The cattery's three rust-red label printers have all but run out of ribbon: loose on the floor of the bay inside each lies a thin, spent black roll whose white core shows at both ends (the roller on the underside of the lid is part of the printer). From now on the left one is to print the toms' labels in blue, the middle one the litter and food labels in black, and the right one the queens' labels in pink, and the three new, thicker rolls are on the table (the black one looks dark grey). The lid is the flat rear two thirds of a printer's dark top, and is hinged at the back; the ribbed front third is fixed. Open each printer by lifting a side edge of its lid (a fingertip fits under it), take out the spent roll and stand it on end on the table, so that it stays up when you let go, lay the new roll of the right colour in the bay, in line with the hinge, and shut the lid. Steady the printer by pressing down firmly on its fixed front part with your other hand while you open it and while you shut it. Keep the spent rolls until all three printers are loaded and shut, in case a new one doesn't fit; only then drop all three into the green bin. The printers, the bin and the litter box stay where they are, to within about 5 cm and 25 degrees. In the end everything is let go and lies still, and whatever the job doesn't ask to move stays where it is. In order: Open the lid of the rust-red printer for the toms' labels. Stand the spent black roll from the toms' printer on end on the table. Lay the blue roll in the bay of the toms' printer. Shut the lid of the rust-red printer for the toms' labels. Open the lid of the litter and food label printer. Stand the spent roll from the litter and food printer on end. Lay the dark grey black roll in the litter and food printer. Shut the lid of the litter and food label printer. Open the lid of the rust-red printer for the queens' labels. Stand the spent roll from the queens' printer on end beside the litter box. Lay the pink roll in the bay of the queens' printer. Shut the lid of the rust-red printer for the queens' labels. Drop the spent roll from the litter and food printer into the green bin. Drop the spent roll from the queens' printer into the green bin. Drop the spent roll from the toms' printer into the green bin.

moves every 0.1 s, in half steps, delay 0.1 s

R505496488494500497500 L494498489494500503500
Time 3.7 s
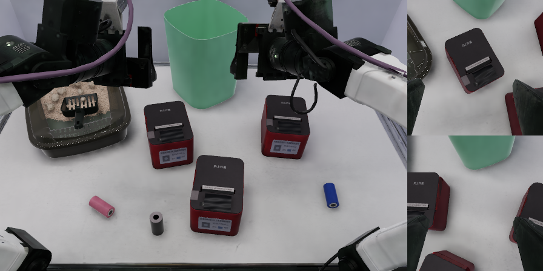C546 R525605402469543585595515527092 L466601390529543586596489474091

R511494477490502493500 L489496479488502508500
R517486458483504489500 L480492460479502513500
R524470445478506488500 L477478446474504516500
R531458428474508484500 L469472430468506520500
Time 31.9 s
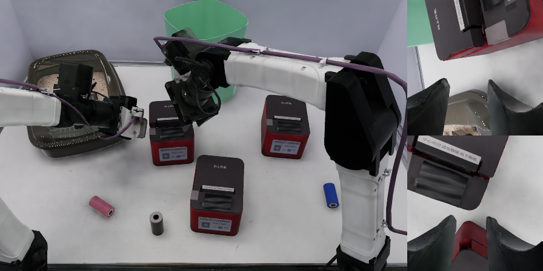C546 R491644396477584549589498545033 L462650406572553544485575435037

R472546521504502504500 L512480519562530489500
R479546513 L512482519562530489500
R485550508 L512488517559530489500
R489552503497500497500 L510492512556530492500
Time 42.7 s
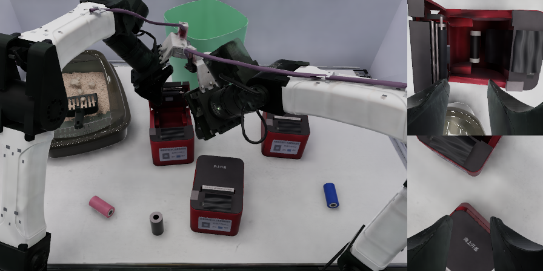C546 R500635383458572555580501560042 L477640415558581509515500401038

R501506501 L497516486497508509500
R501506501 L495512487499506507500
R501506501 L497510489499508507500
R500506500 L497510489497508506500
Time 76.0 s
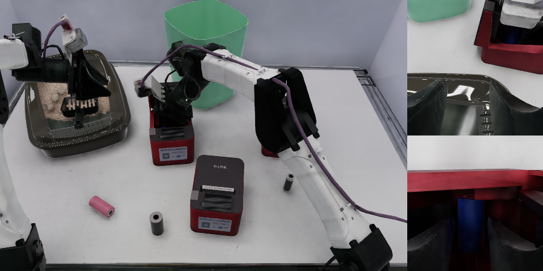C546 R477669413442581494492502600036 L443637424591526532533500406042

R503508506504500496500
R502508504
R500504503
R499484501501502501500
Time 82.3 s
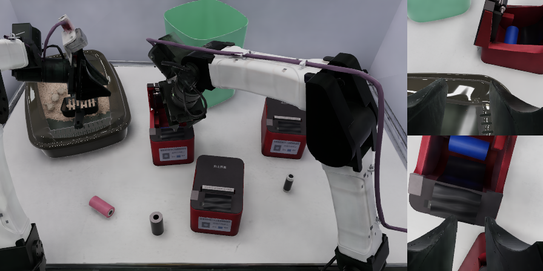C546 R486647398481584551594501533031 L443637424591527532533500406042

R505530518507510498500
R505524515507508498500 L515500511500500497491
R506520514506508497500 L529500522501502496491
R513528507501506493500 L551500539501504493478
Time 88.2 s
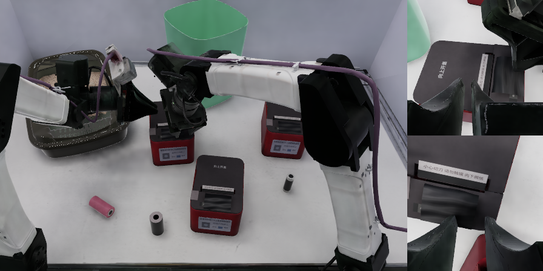C546 R488651397484584551595500531031 L475640406594516529528512405006

R551442422510508501500 L519494463532510513505
R542454443508508500500 L513494471526506510500
R543468445508510500500 L513492474527506509506
R545478446507510498500 L512494476529504510506
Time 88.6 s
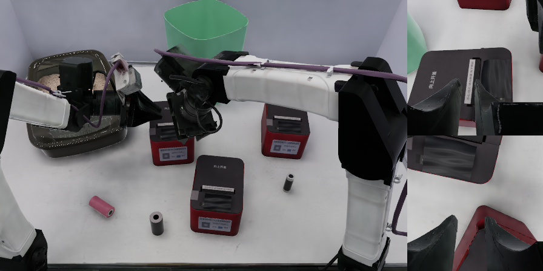C546 R492644386482584552595501531031 L478639402595517525521525405012

R556486429506512497500 L512496470531506510500
R539476449508510500500 L511494477526504510500
R539472449510510501500 L511492477527504509506
R545478446510512501500 L511496477529504510506
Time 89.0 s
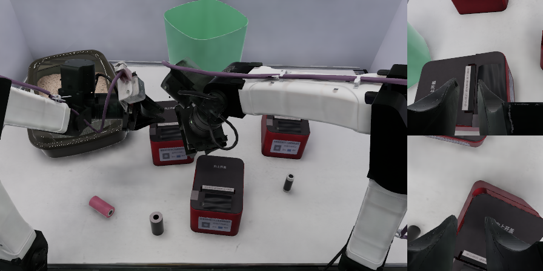C546 R497644376483584551595501530031 L480637398596517524516537409018

R557488430508512497500 L512500470533506512500
R545484449508510497500 L509500476526504510500
R545482452508510500500 L508502477527502509506
R551486449508512497500 L508506474529502510506
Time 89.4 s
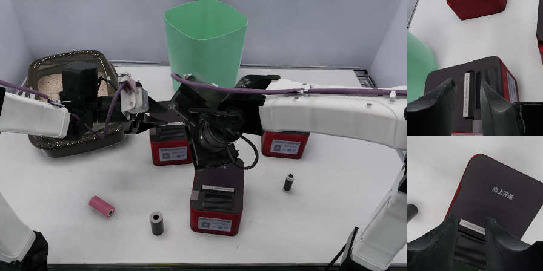C546 R501642365483584552596501530031 L482636395596518522511549414023

R561494431507512496500 L510508469531504510500
R561492423507512496500 L513504466541508511506
R562492424508512497500 L514502464549508512506
R555496453507514496500 L509504473541506508500
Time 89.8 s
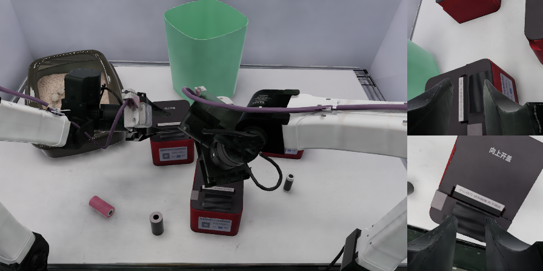C546 R507642353483584552596502529031 L484638390596519520505560420031

R546512474508514494500 L509508470546506510506
R538526492508514494500 L509510470548508510506
R533536503508512494500 L511518459556510511509
R522532509508510497500 L514520456560512509506
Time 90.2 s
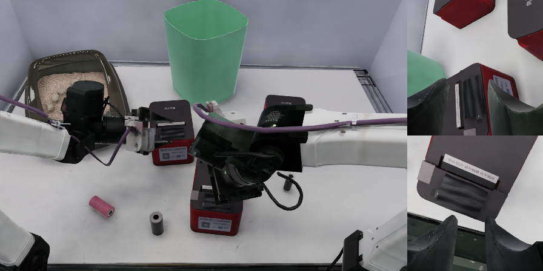C546 R511644347485584552596501527031 L485640385596520519499571430039

R506510517511508502500 L511522456563512509510
R499498518512506505500 L508522459564510510506
R502492518513506504500 L510522460565510509509
R506492517511506502500 L510522460564510508506
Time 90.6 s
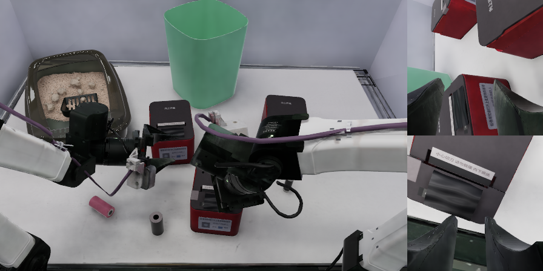C546 R513649346487585551597499526031 L488646376597522515488587452050

R508494515511506500500 L506510476550506505500
R508492515511506500500 L506510481545506504505
R508492512510506501500 L505508486543504504500
R505494510507504501500 L504512484533502503500
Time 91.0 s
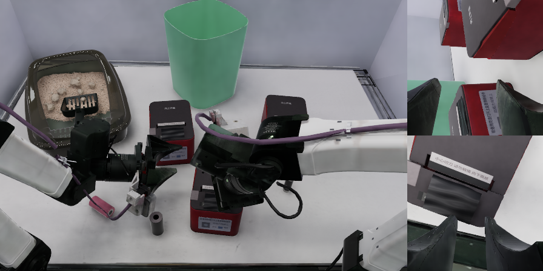C546 R513648347488583554597499524031 L489648371597521513483595473057

R503496506 L509512487524500503500
L515502495518498501500
L518502498514498500500
L517504499510496501500
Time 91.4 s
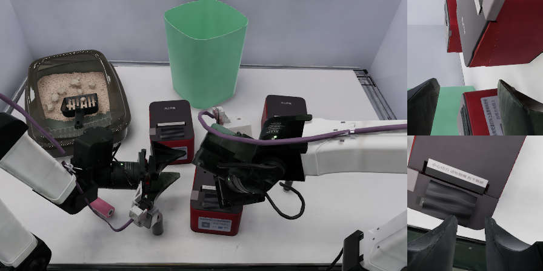C546 R514648349488582556597499523031 L492650368597522512481597482059

L509502503508496500500
L510498504508494500500
L513498507507494498500
L517498505506496500500
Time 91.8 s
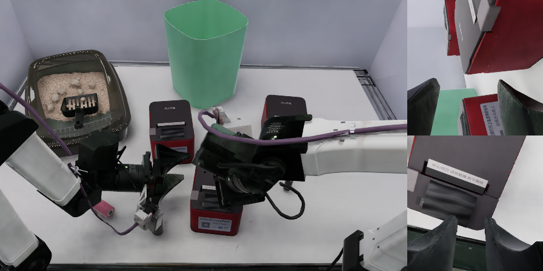C546 R514648349488582557597499522031 L494651368597522513480597484059

L512496505506496500500
L507490510506494497500
L505488513506494497500
L503488511506496497500
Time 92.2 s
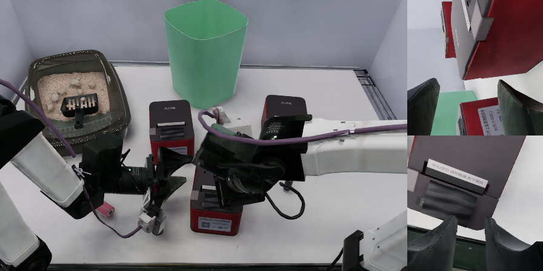C546 R514648349488582557597499522031 L495653367597523512479597484059

L505490510504496498500
L505490510504496498500
L503490508504496498500
L503492506
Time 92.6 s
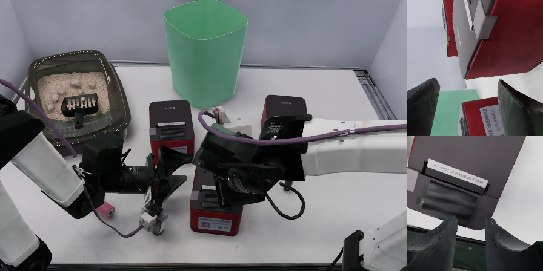C546 R514648349488582557597499522031 L495652368596523514479597485059

L500494503
hold
hold
hold
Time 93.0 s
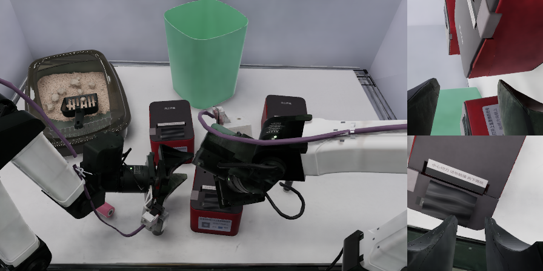C546 R514648349488582557597499522031 L495651369596522515480597486059

R496510499
R492518500
R492522500
R494522500
R497518497499500501500 L506496497
R500516497497500500500 L510496493501504499500
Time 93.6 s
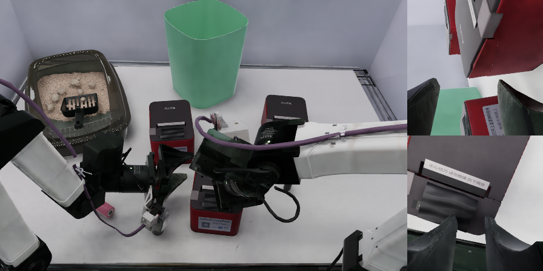C546 R514651349489582556597497522031 L495651369596522515480597486059

R505516494496500496500 L514494491
R510522493494500495500 L514494491500506500500
R517530488493500490500 L510496495
R521536487490500488500 L506500497
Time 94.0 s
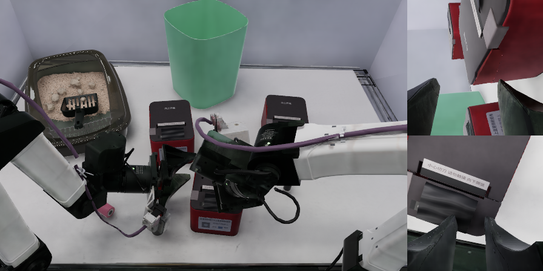C546 R514651349489582556597497522030 L497650367597521513481597487059

R523540484488500486500 L501506496
R528544482488500483500 L500510494
R529544481488498483500 L498510493
R532548480485500481500 L498510496
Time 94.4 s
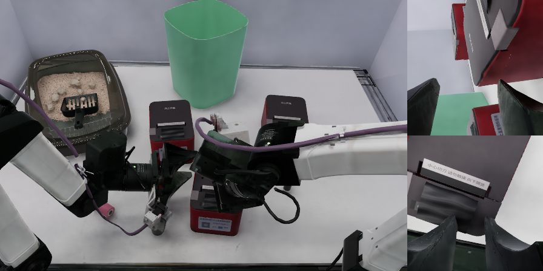C546 R514651349489582556597497522030 L498649368597520513481598488059

R536554479484500479500 L498508496
R539556476484500477500 L498506496
R537552475484498479500 L500504497
R537552475484498479500
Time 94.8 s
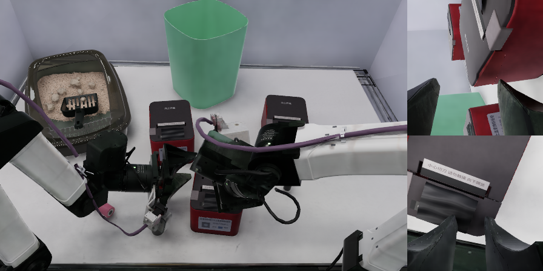C546 R514651349489582556597497522030 L498650367597522513480597487059

R539552476484498479500
R537552475482498478500
R537552475482498478500
R536552473482498478500
R537552475482498478500
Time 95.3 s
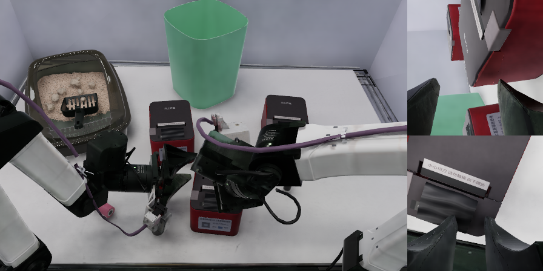C546 R514651349489582556597498522030 L498650367597522512480597486059

R536552473482498478500
R537552475482498478500
R537552475482498478500 L504500493501502499500
R536552473482498478500 L508500486501504499500
R537552475482498478500 L509500487
R536552473482498478500 L509500484500504500500
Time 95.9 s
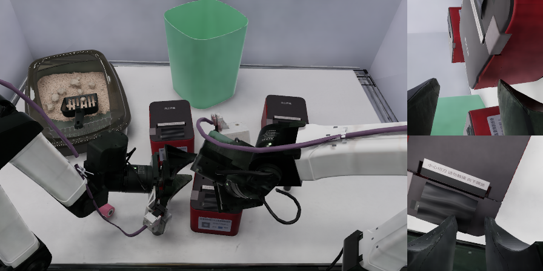C546 R514651349489582556597498522030 L499650366597521511480597487059

R537552475482498478500 L508502486500504500500
R536552473482498478500 L509502484
R537552475482498478500 L509502484500504500500
R537552475482498478500 L509502484500504500500
